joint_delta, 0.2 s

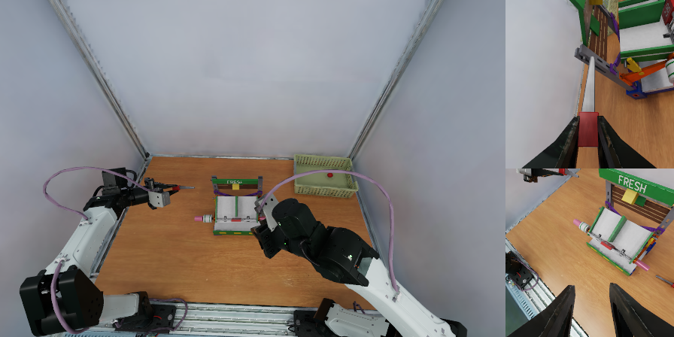R joints 54 66 89 -65 3 14, 183 -73 356, 47 57 -67, 66 -73 -16, 32. L joints 12 81 65 -29 59 94, 365 233 261, 53 -76 -37, -67 -10 -74, 16. Camera -51 -64 895, 63 2 -77, 3 -100 0

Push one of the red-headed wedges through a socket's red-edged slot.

R630421391610570505501 L518404500534625628484
